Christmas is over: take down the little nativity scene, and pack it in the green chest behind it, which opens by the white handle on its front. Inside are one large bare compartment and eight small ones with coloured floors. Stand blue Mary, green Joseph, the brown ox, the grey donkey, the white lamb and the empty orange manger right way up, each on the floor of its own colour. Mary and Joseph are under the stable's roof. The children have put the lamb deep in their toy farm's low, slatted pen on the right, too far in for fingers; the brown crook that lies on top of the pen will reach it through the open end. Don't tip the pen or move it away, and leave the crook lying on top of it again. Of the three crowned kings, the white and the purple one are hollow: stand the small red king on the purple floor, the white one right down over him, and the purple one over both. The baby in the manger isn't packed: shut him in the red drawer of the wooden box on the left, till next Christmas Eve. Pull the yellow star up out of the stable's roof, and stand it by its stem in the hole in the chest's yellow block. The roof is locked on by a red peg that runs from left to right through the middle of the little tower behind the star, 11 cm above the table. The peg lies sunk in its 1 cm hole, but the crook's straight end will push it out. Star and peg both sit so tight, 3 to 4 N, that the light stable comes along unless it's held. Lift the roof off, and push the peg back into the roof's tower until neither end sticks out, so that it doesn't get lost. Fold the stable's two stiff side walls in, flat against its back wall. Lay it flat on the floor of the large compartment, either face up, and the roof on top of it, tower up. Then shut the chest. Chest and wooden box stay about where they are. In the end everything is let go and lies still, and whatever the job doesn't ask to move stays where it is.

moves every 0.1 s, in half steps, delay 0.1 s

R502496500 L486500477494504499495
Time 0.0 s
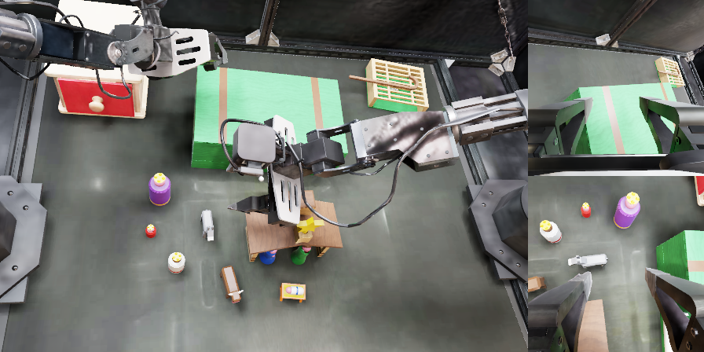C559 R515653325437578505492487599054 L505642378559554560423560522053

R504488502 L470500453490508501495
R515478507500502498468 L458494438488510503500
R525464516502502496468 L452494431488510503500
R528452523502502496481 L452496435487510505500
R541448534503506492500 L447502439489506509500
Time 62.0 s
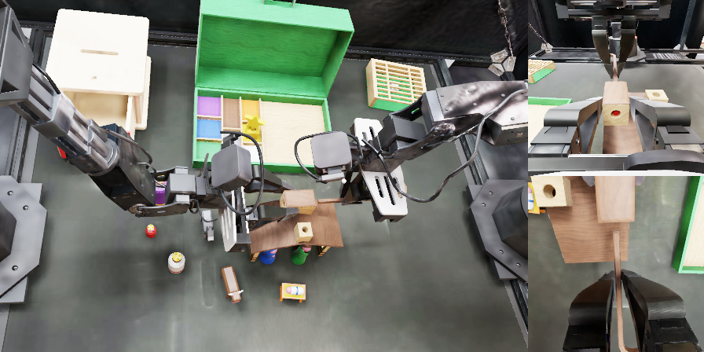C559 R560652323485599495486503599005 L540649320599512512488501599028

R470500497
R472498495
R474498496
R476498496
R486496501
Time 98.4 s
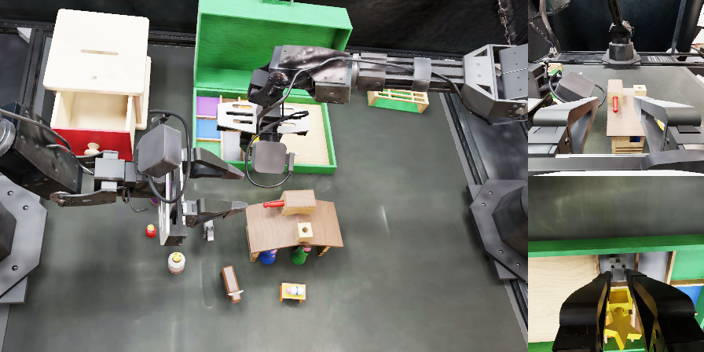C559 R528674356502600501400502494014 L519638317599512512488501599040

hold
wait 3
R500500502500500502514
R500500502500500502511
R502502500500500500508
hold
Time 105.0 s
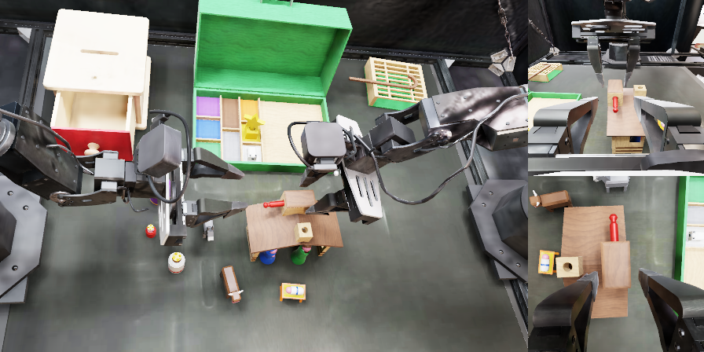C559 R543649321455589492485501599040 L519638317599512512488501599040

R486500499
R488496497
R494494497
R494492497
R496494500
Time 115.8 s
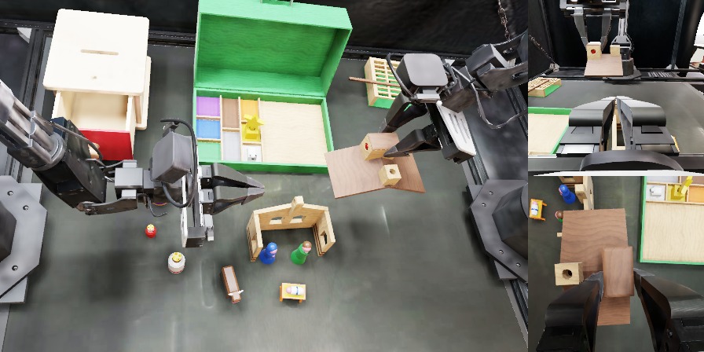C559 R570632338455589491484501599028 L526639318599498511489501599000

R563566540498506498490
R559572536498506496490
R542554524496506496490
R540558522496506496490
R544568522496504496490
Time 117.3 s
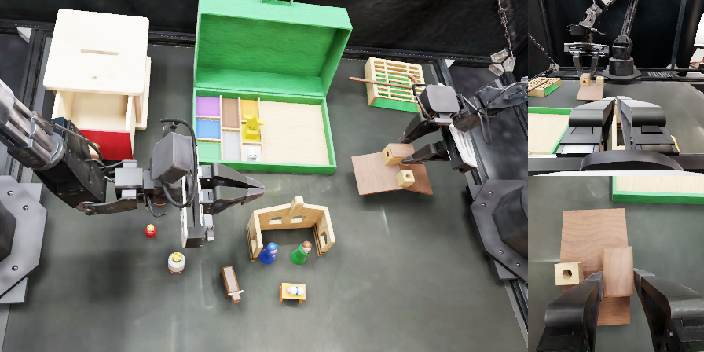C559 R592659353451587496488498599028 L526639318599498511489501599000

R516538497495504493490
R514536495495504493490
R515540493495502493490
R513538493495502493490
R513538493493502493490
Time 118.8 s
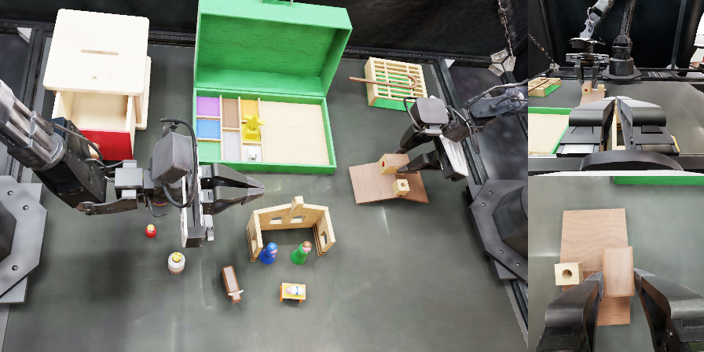C559 R594667352453588494489501599028 L525639318599498511489501599000

hold
hold
hold
R500500500500500500515 L497502494499500508500
R500500500502500500515 L495504489497502516500
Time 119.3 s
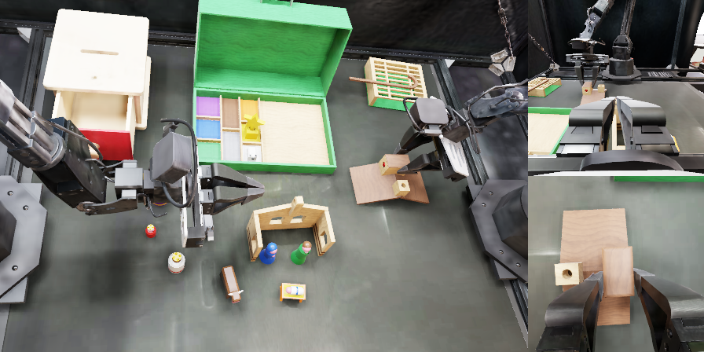C559 R594668352454589494489501599029 L525639319599499512488501599000

R508482501502500502511 L516510481495506528500
R518466502 L537510471493508537500
R524454500 L547504466492510539500
R526452500 L548502464490510541500
R514466503 L541502466492508541521
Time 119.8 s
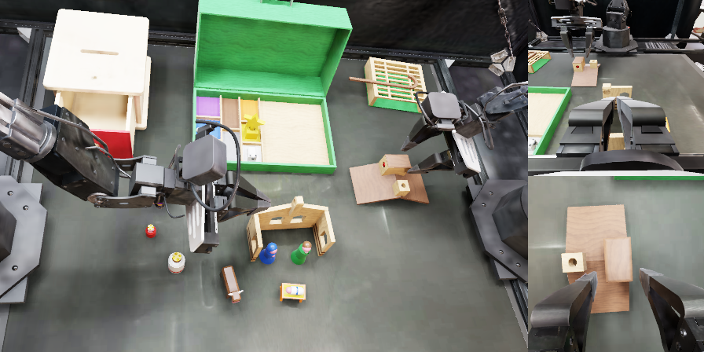C559 R598662352454588494490501599042 L529644315596526508491502600000

R503480506 L539502465492508539521
R489472487498498496500 L536502463494506540515
R480454472497494492500 L533502465496506540500
R472438453499490490500 L529506465494506538500
R473432447501492488500 L527508468495506534500
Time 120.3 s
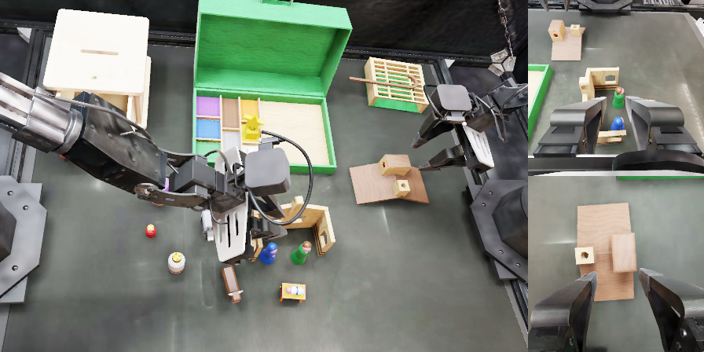C559 R598656349458590492491505599042 L535647309582557502494505600021

R474436453505494490500 L524504474497504528500
R476440454507496491500 L526504474499504530500
R476440456509498491500 L527510470501506536500
R481456470508496497500 L529512467498506540500
R487474487506496501500 L527514466498504542500
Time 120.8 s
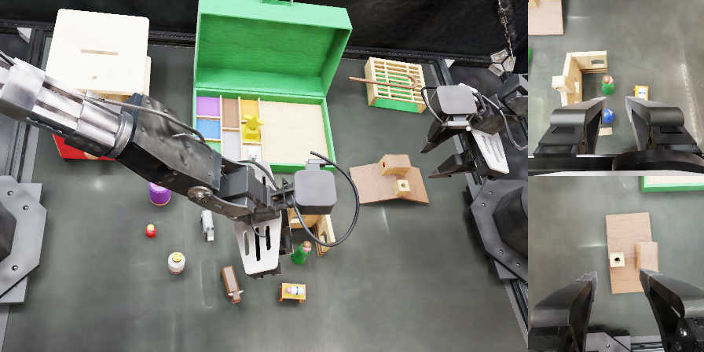C559 R595645339467594494491504600042 L538653304562578499495505600021

R490484501 L527512466498504540500
R492488501 L527510464500504540500
R490488501 L525510466500504540500
R492490499 L523508466502502540500
R494492499 L521504466502502540500
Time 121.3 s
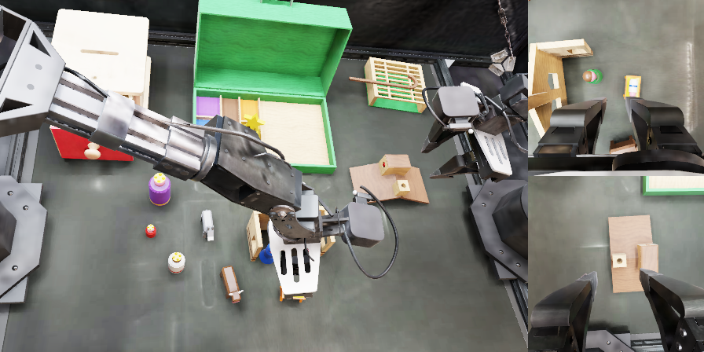C559 R594643339468595495491502600042 L542659299531595498496503600021

R496494498 L519500468502502540500
R496496500 L517502473502502526500
L514504483501500512500
L515500487
L513498489500500500500
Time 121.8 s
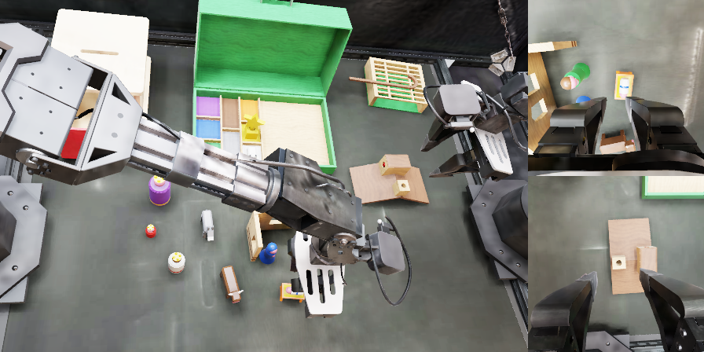C559 R593642339467594495490501600042 L543664295507600500495500600021

L513494489
L513496489498500498500
L515494489498500498500
L515490489
L513486491
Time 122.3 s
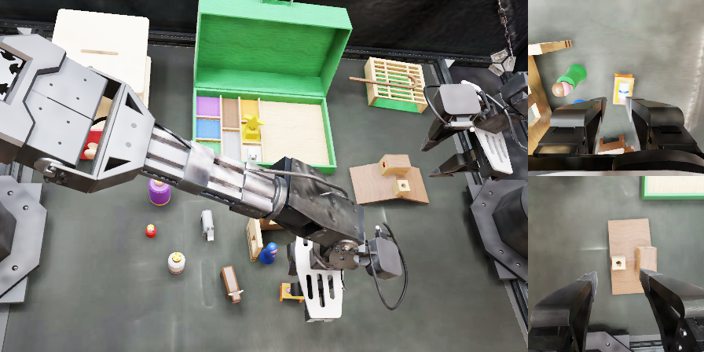C559 R593642339467594496490501600042 L543668295503600500495500600021

L513480491
L513478491
L513480491
L509484493
L506486497
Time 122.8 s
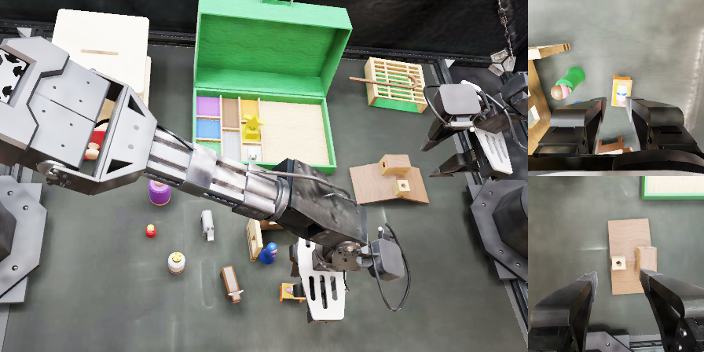C559 R593642339467594495490501600042 L544667294504600500495501600021

L504490498
L504490498
L504490498
L500494500
L500494502
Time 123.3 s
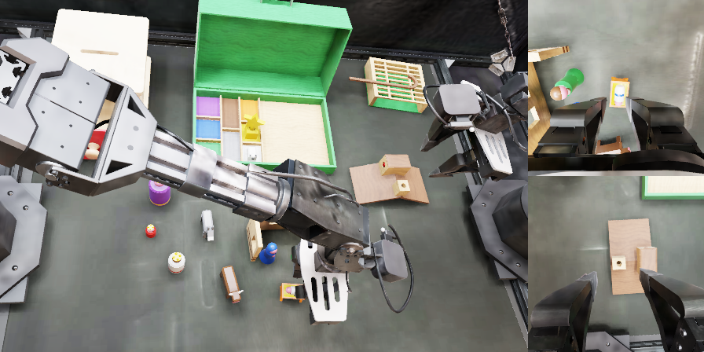C559 R593642339467594495490501600042 L545667293505600499495501600021

hold
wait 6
L492508501502500504500
L484516503501500506500
L488524499
L494528501502500502500
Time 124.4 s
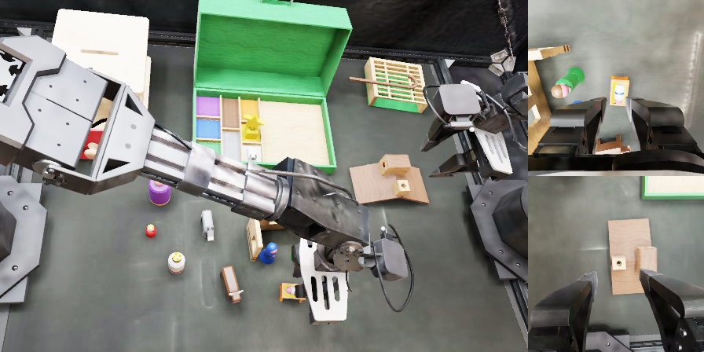C559 R593642339467594495490501600042 L544666293505600499495501600021

L496524498
L494528499
L492532499
L490538499
L490538499
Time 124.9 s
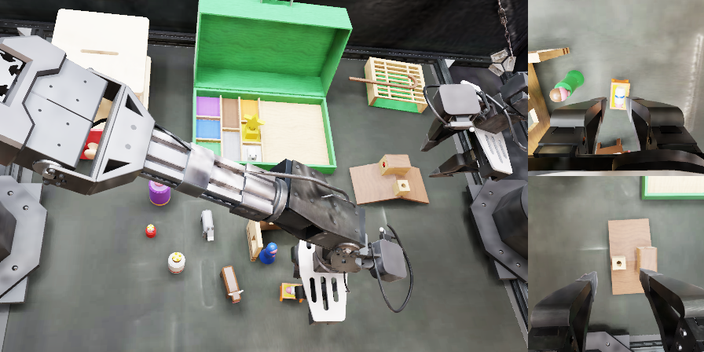C559 R593642339467594495490501600042 L545667294507600500495501600021

L490534499501502506500
L490528499501502506500
L490524499
L488524499
L494520499502500504500
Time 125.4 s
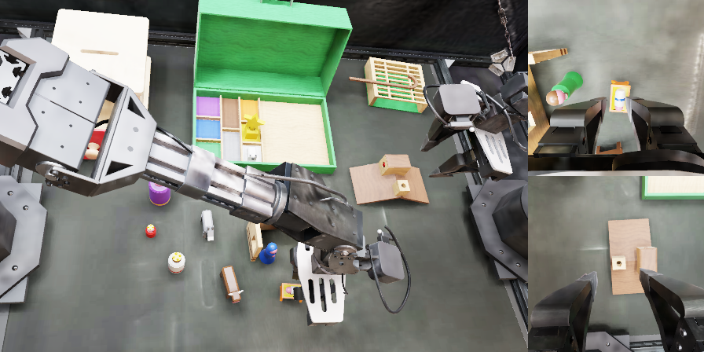C559 R593642339467594495490501600042 L545669294507600500496501600021

L500512498
L500508500
L502504500
L504502500
hold
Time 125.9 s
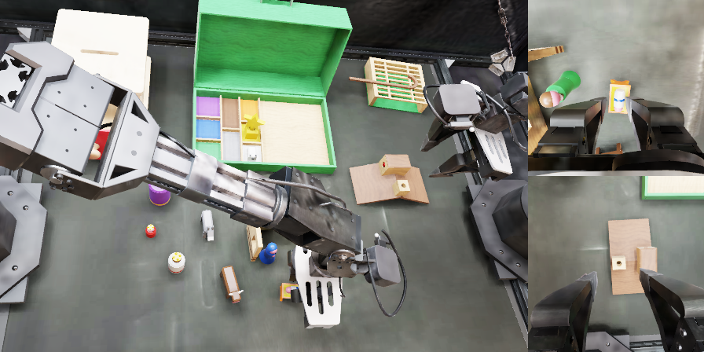C559 R593642339467594495490501600042 L544671293505600500496500600021

hold
hold
L504500500
hold
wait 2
L502502500500500498479
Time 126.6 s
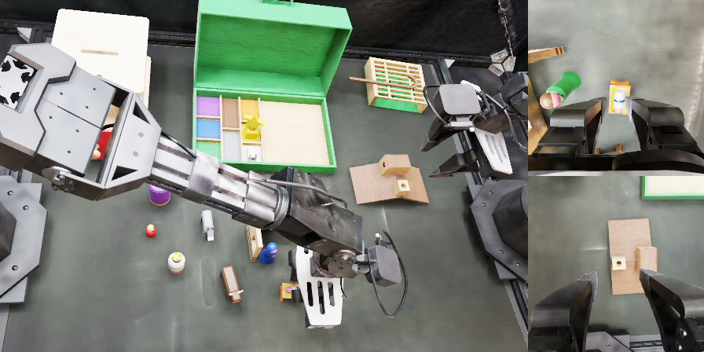C559 R593642339467594495490501600042 L545671293505600500496500600021

L500502500500500500479
L498502502500500500490
L498502502500500500490
L498500504500500500490
L502458500498500496490
L506416503499498494490
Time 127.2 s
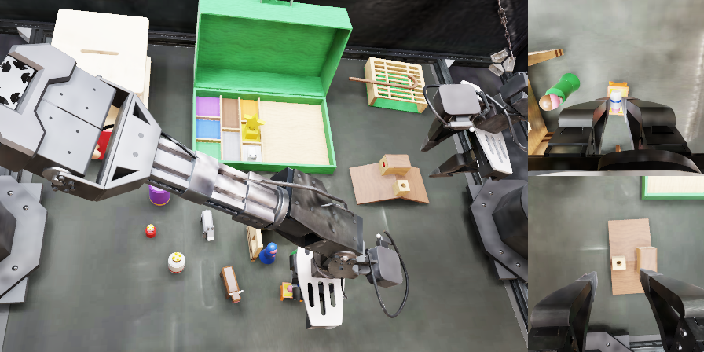C559 R593642339467594495490501600042 L545671293506600500496500600011

L476394522499484494490
L450388540499470494490
L433416554498464498490
L430440558498464498490
L439460549498470500490
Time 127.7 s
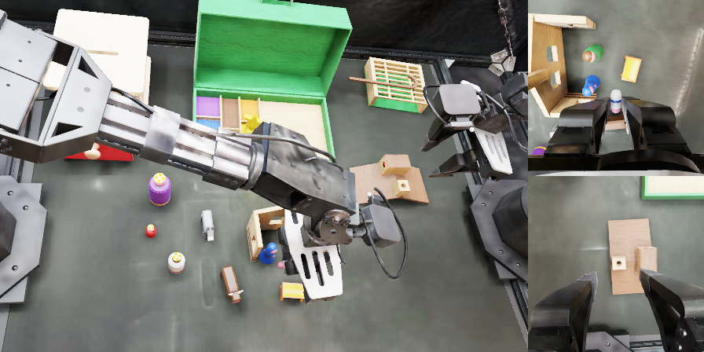C559 R593642339467594495490501600042 L537655299507600500479501598011

L440466545498470498490
L437472546500468498490
L442476541500472500490
L442478543500470500490
L437480546500468498490
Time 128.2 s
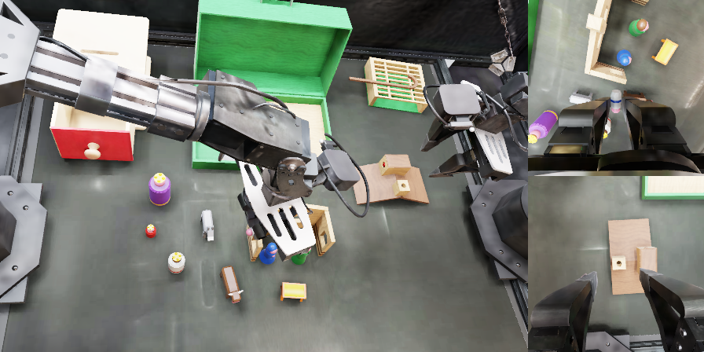C559 R593642339467594495490501600042 L524649308507600501457502590011

L444484543500472500490
L444484545498470498490
L435488548498466500490
L442490543500470500490
L442492543500470500490
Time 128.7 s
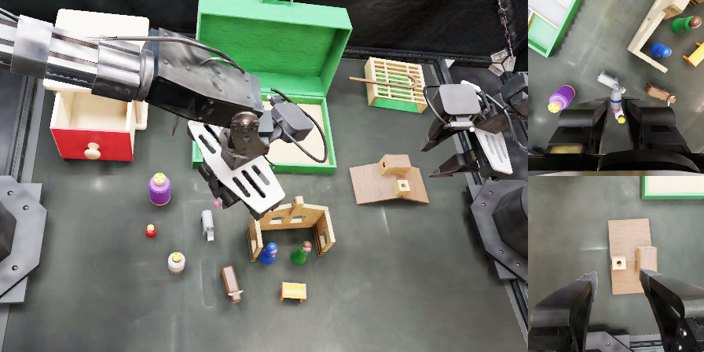C559 R593642339467594495490501600042 L512646318507600502436503577011

L436492544500468500490
L444494539500472500490
L442494545500470502490
L435498546500468502490
L440498541498470502490
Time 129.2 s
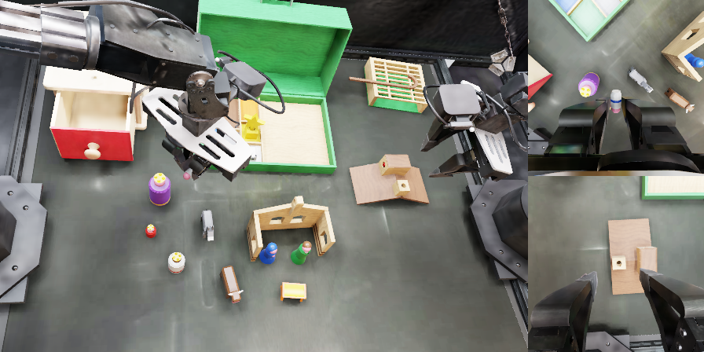C559 R593642339467594495490501600042 L500644327507600504420503560011

L438500544500468502490
L434500544500468502490
L442500539500472502490
L440500543498470502490
L436502542498468504490
